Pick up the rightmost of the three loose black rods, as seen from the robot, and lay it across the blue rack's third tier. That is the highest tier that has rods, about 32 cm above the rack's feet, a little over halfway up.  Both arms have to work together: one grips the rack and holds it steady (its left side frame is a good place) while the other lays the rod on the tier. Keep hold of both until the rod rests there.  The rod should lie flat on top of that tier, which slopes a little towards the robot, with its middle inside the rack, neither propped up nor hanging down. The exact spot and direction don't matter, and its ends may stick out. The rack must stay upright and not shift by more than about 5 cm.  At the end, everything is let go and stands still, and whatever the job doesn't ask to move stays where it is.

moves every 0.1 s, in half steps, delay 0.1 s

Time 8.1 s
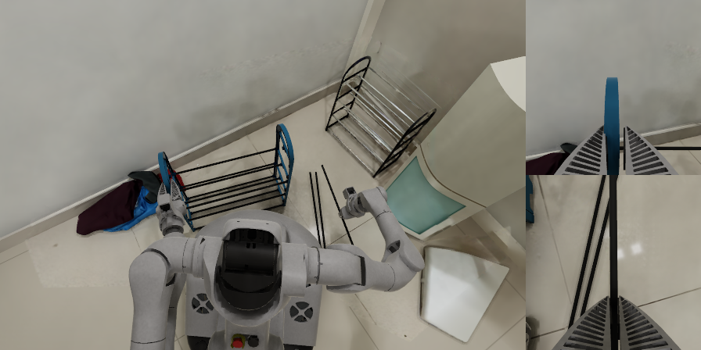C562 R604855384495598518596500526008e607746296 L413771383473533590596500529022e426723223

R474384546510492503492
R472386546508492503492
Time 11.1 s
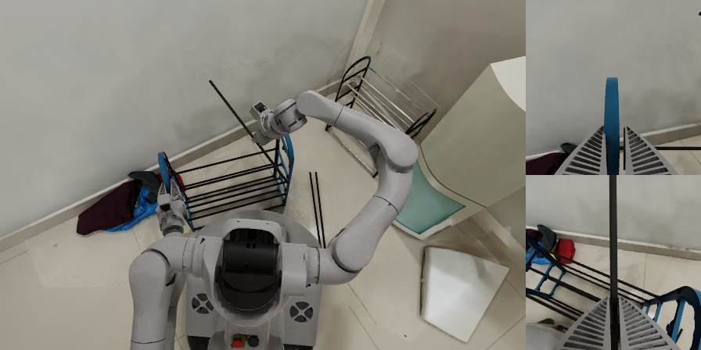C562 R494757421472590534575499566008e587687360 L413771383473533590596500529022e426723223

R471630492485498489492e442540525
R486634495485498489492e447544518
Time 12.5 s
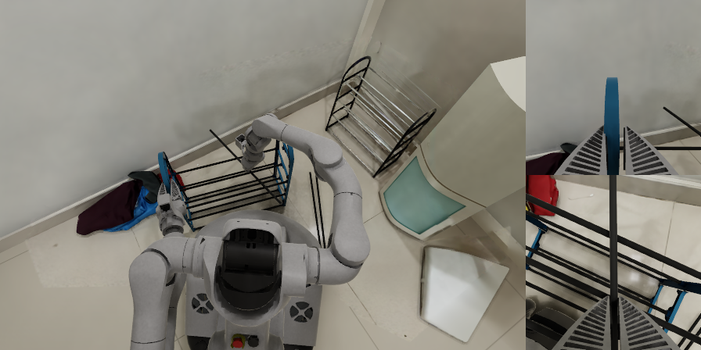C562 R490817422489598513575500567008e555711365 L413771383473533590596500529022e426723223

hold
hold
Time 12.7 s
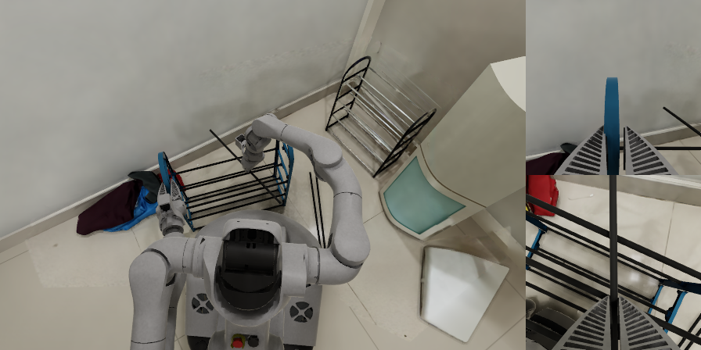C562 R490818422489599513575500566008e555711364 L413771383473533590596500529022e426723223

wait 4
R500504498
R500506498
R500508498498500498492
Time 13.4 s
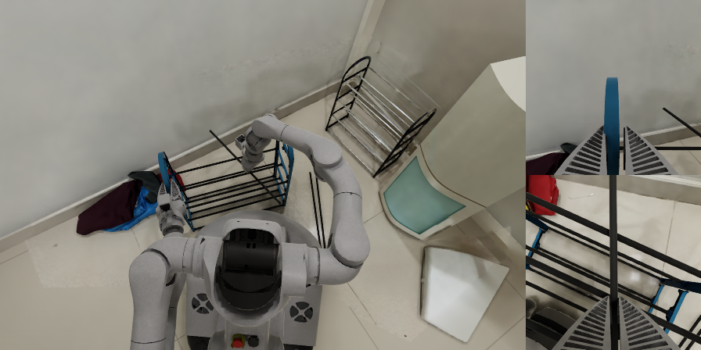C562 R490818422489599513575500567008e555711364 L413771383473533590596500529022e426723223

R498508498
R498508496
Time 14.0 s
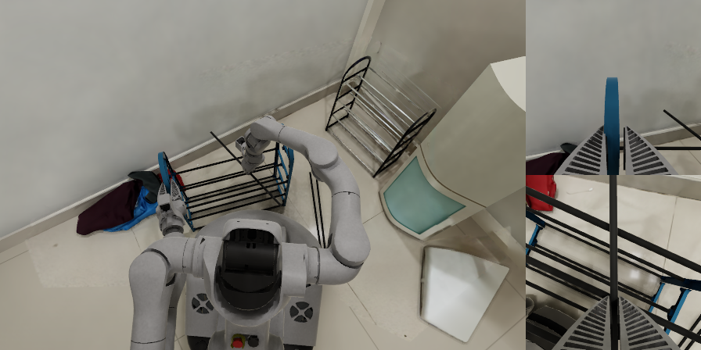C562 R490821421490599512575500567008e554711365 L413771383473533590596500529022e426723223

R502498502
R502496500
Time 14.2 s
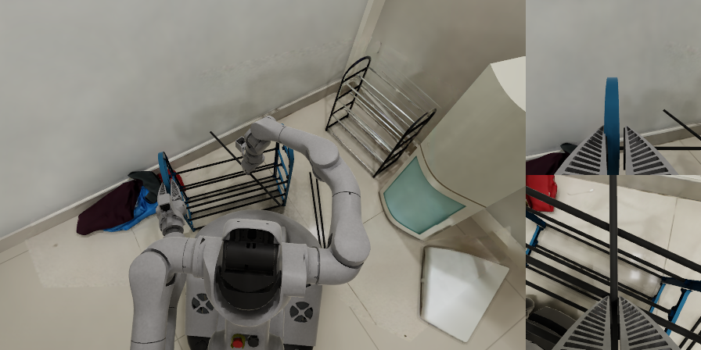C562 R490821421489599512575500566008e554711365 L413771383473533590596500529022e426723223

R502496500
R502496500
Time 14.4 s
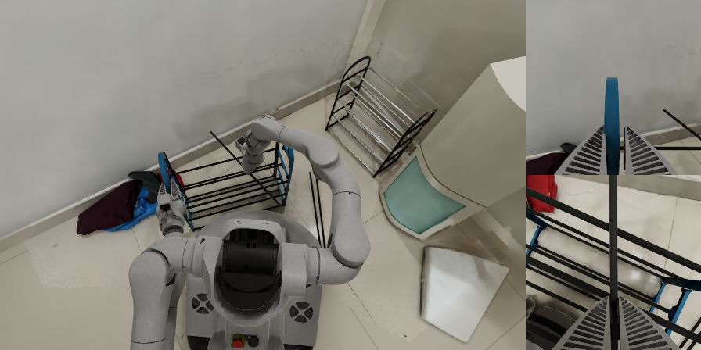C562 R491821421489599512575500566008e554710365 L413771383473533590596500529022e426723223

R502496500500500498532
R500496500500500498532
R500498500500500500524
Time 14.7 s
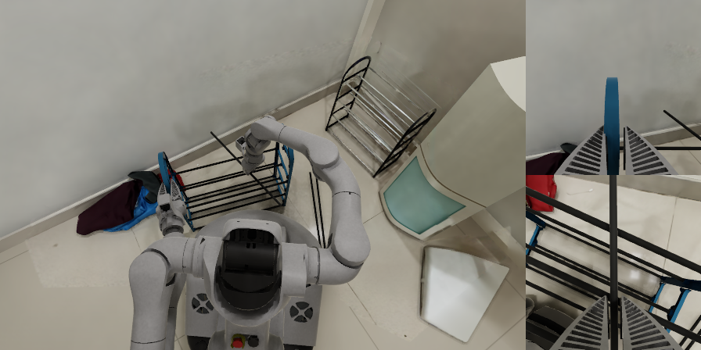C562 R491821421490599512575500567035e554710365 L413771383473533590596500529022e426723223

R500500500500500500505
hold
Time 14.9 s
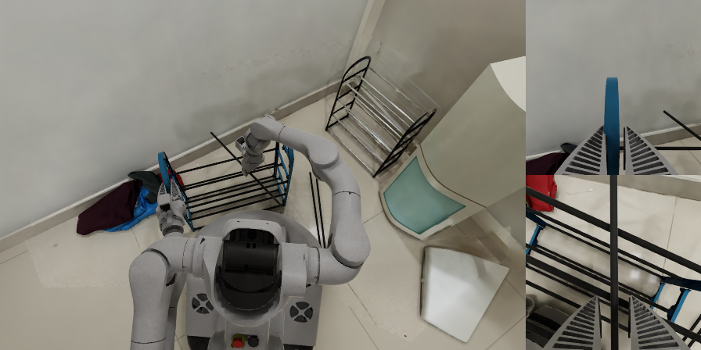C562 R491821421490599512575500567038e554710365 L413771383473533590596500529022e426723223

hold
hold
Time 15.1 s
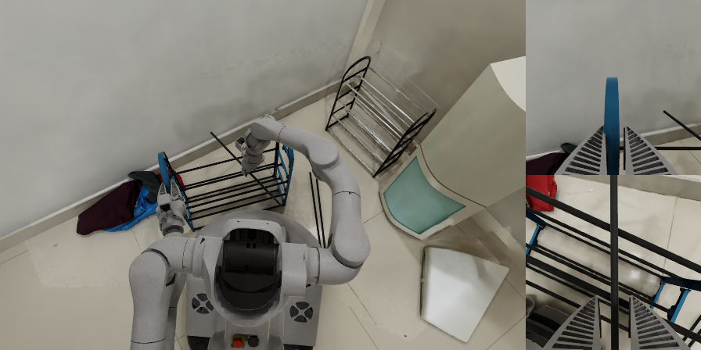C562 R491821421490599512575500567038e554710365 L413771383473533590596500529022e426723223

R502488500 L500500500500500500540
R502476500 L500500500500500500540
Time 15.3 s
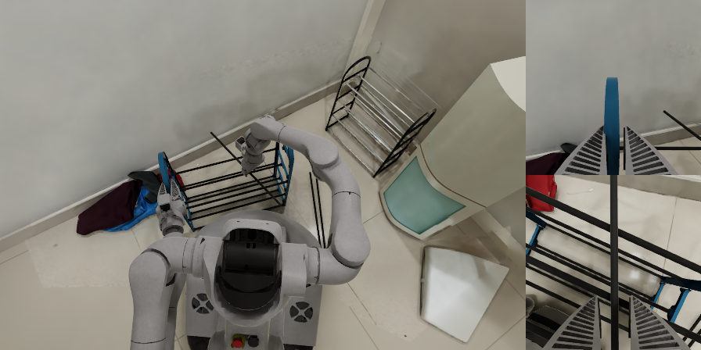C562 R491820421490599512575500566038e554710365 L413771383473533590596500529027e426723223

R502452498 L500500500500500500540
R500434496 L500500500500500500522
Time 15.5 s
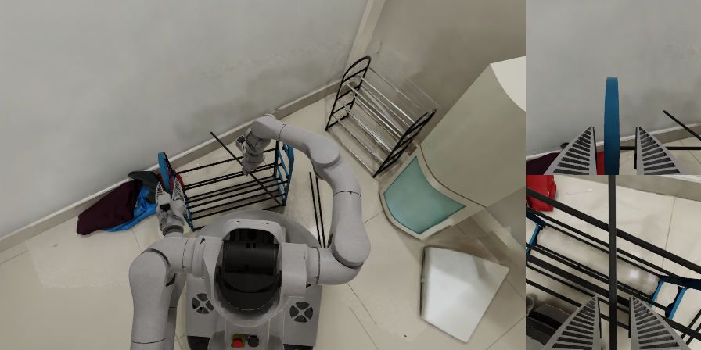C562 R491816420490599512575500566038e556708365 L413771383473533590596500529062e426723223

R502420498 L503496488500500500513
R502412500 L506492477500500500505
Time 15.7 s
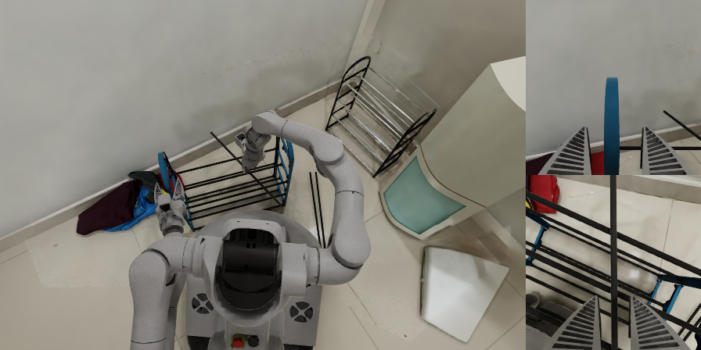C562 R492809420490599511575500566038e557704366 L414771383473534590596500529074e426722222

R502414500 L511482461
R502418500 L514474449
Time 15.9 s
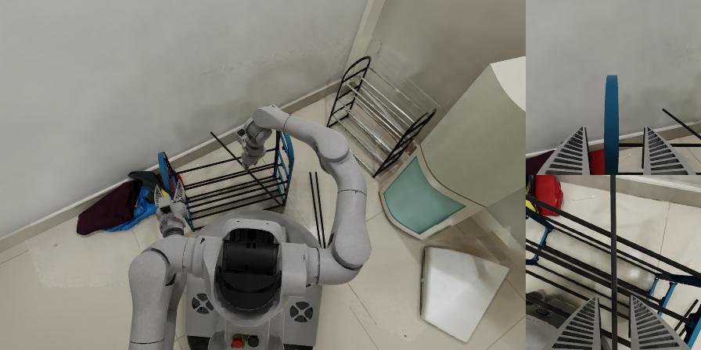C562 R492801419490599511575500566038e559699367 L415770379473534590596500529074e426716220

R502436500e508444505 L513474443
R500450502e504448504 L513476443
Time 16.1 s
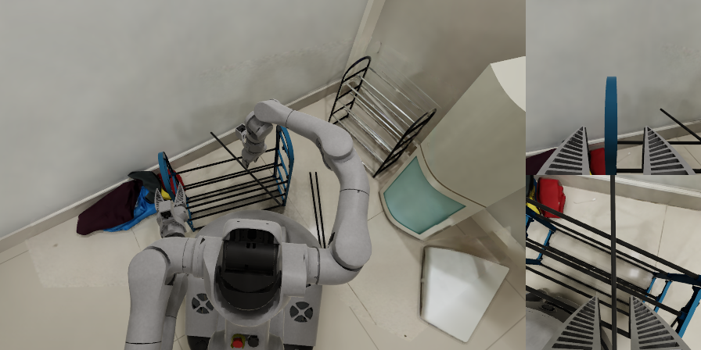C562 R492794419490599511575500566038e560694367 L417767374473533590596500529074e426708217

R498466506 L511482457
R494478502 L506488471
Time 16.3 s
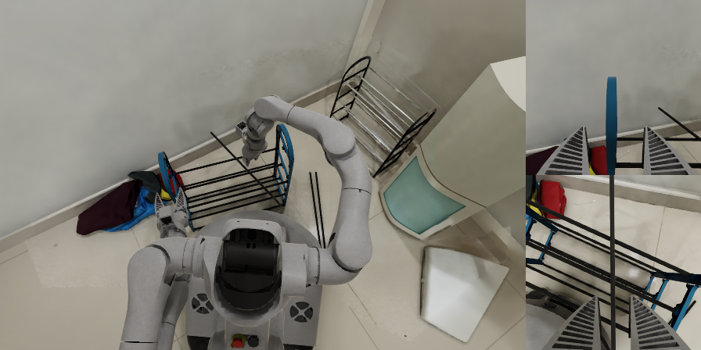C562 R493790420490599512575499566038e561691367 L418766369473533590596500529074e426701216

R498492498 L501494488
L500498496
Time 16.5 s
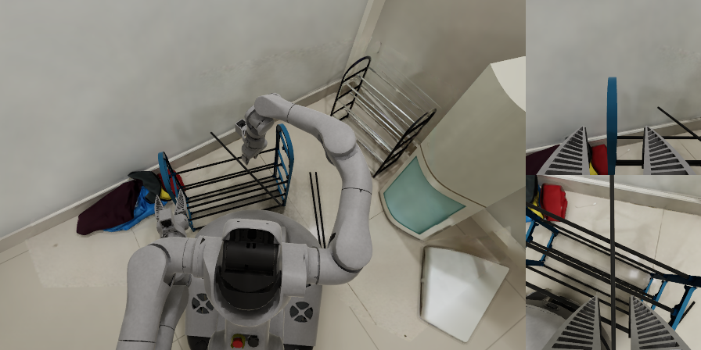C562 R492789420490599512575500566038e561690367 L418765368473534590596500529074e426698216

hold
hold
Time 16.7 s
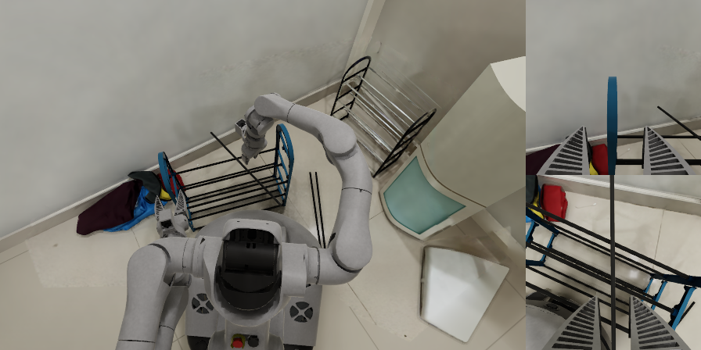C562 R492789420490599512575500566038e561690367 L418765368473534590596500529074e426698215

hold
hold
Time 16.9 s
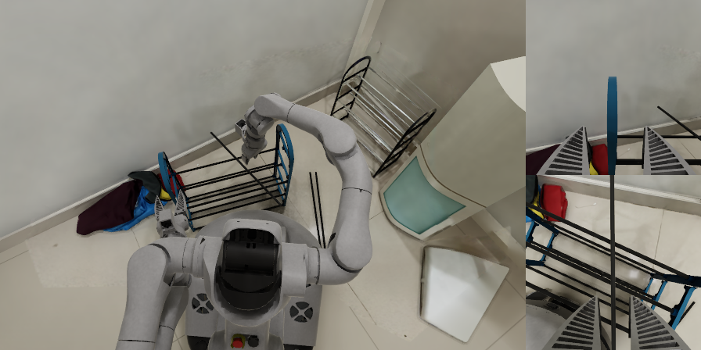C562 R492789419490599512575500566038e561690367 L418765368473534590596500529074e426697215

hold
hold
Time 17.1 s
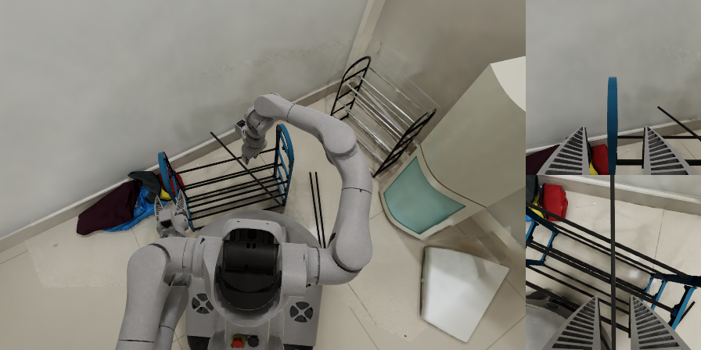C562 R492789419490599512575500566038e561690367 L418765368473533590596500529074e426697215

hold
hold
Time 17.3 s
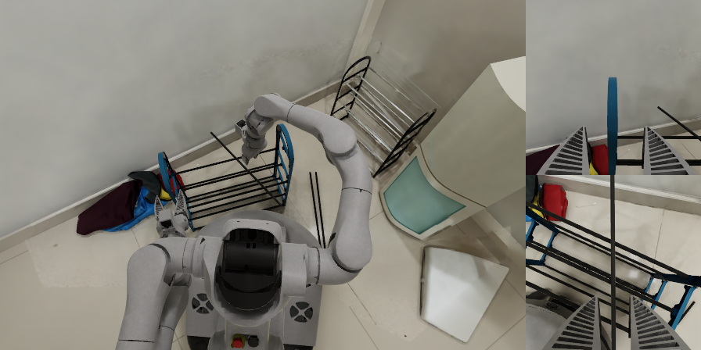C562 R492789419490599512575500566038e561690367 L418765368473533590596500529074e426697215

hold
hold
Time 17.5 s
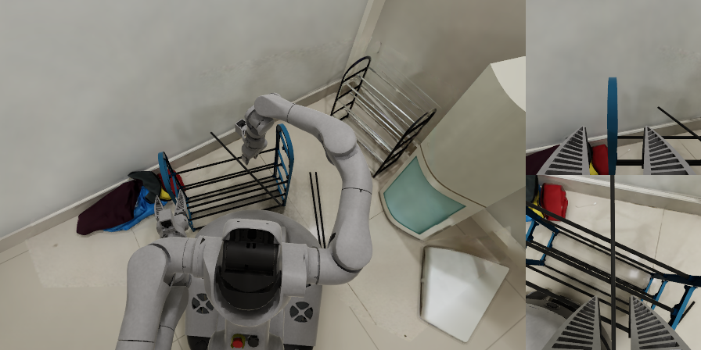C562 R492789419490599512575500566038e561690367 L418765368473533590596500529074e426697215

hold
hold
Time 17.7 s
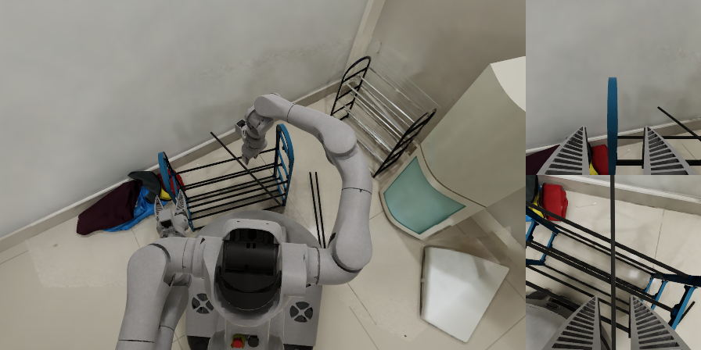C562 R492789419490599512575500567038e561690367 L418765368473533590596500529074e426697215

done
